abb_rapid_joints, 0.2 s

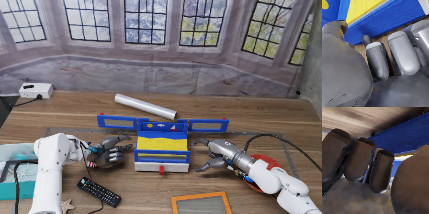R joints -41 -41 -28 -72 -29 33 6, 582 -138 56, 12 59 -80, -97 -8 -21, 91, tips -63 -109 235, -61 -221 235, -17 -140 136, 2 -141 135, 18 -144 125. L joints 29 9 -6 -73 -28 74 -8, 641 127 73, 31 -95 -1, 1 1 -100, 30, tips -60 145 227, -59 185 228, -28 144 137, -6 148 132, 11 151 128. Camera -40 31 918, 72 -2 -69, 0 -100 3
T_ROB_R: MoveAbsJ [-40.7,-41.2,-28.0,-71.6,-29.1,33.1,5.7], vmax, fine, tool0;
T_ROB_R: g_MoveTo 91.4;
T_ROB_R: Set_thumb [-63.5,-108.8,234.7];
T_ROB_R: Set_index [-61.0,-221.0,234.5];
T_ROB_R: Set_middle [-16.7,-140.1,135.6];
T_ROB_R: Set_ring [2.2,-140.6,134.7];
T_ROB_R: Set_little [18.1,-144.3,124.7];
T_ROB_L: MoveAbsJ [29.5,9.3,-6.3,-72.6,-28.3,73.9,-7.8], vmax, fine, tool0;
T_ROB_L: g_MoveTo 30.5;
T_ROB_L: Set_thumb [-60.0,144.7,227.4];
T_ROB_L: Set_index [-59.5,185.4,227.5];
T_ROB_L: Set_middle [-27.6,143.8,136.6];
T_ROB_L: Set_ring [-6.2,147.7,132.5];
T_ROB_L: Set_little [11.4,151.5,127.8];

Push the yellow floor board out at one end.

T_ROB_R: g_MoveTo 94.0;
T_ROB_R: Set_thumb [-63.2,-109.5,234.9];
T_ROB_L: MoveAbsJ [29.7,9.6,-5.9,-72.5,-31.8,73.5,-5.1], vmax, fine, tool0;
T_ROB_L: g_MoveTo 29.3;
T_ROB_L: Set_thumb [-60.3,144.0,227.6];
T_ROB_L: Set_index [-59.8,186.3,227.7];
T_ROB_L: Set_middle [-27.6,143.8,136.7];
T_ROB_L: Set_little [11.3,151.6,127.7];
